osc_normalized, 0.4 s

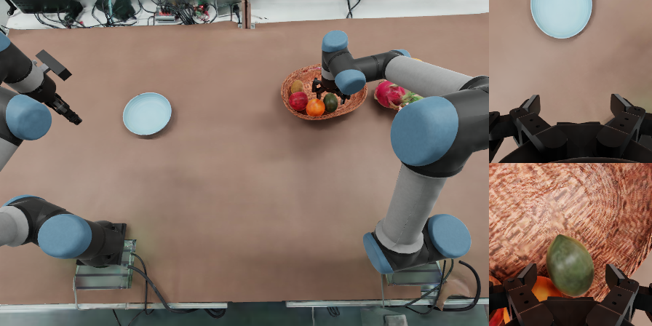R 536 -303 75, -8 -19 -98, -39 -90 21, 80. L 333 530 341, 3 0 -100, -64 -77 -2, 85. Camera -101 4 1053, 36 3 -93, 0 -100 -3

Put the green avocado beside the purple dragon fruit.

[0.000, -0.004, -0.030, 0.000, 0.000, 0.000, -0.89, 0.000, 0.000, 0.000, 0.000, 0.000, 0.000, -1.00]
